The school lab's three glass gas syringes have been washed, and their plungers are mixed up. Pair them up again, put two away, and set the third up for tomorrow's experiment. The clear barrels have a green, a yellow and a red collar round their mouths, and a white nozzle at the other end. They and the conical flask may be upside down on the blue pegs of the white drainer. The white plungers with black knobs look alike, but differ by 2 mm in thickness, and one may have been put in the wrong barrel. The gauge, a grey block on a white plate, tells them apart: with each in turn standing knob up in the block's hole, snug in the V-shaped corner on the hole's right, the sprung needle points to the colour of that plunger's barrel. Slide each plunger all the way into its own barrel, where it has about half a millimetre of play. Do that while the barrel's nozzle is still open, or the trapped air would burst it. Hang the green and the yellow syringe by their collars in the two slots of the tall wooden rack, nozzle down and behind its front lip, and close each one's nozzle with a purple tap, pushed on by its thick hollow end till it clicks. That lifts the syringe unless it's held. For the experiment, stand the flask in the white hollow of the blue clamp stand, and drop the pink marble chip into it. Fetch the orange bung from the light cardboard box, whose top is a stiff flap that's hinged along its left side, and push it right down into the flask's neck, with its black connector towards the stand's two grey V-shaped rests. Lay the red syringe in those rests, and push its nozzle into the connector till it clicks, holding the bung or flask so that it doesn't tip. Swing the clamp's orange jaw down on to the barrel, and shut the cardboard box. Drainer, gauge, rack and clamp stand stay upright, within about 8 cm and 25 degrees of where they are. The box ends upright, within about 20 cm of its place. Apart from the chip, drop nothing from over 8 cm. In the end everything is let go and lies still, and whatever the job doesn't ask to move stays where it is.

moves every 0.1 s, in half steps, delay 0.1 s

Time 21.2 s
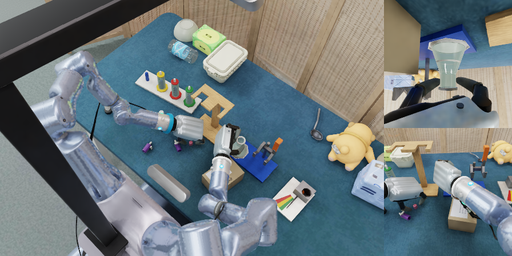C560 R543783399581551528468500595029e543720307 L499798406500600500600500497023e419701416

R500500500500500500520 L502500499499500498492
R500500500500500500505 L502500499499500498492
L500500503501500502492
hold
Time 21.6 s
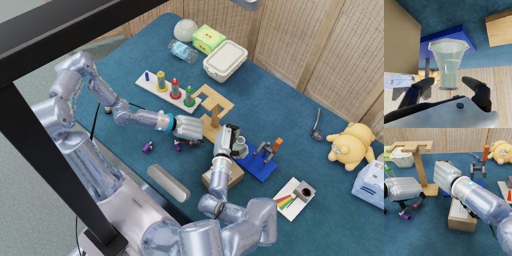C560 R543783399581551528468500595049e543720307 L499798406500600500600500497013e418701416

hold
hold
hold
R475484492
R451470483
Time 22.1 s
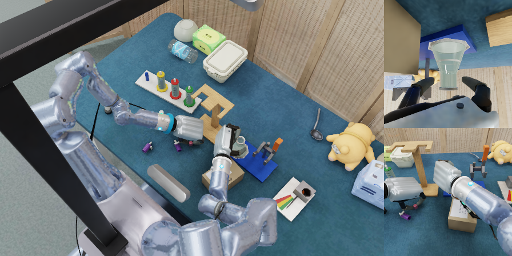C560 R542782399582550528468500595049e543720307 L499799406500600500600500497013e419701416

R463478489
R473482486502504509500
R467474478504506512500
R477474465510508522500 L498474501
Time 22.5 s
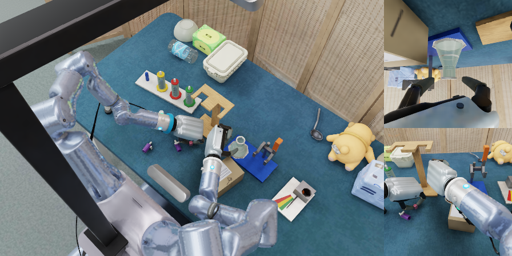C560 R534777395581553527469498595049e544721305 L499798406500600500600500497013e418700416

R498482453514512530500e516502472 L497448503
R521486450514512527500e523496468 L489434506503500500492
R528486452513508523500 L479434509506500501492
R527488457509508518500 L478442510506500501492
